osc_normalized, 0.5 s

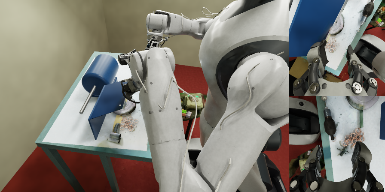R 354 -165 107, 1 57 -82, 100 7 6, 75. L 347 104 183, 35 -44 -83, -81 -59 -3, 44. Camera 186 579 626, 18 -71 -68, -97 -25 0

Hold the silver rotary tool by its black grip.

[-0.057, 0.085, -0.096, -0.095, 0.047, 0.198, -0.10, -0.081, -0.134, -0.040, 0.064, 0.086, -0.102, 0.49]
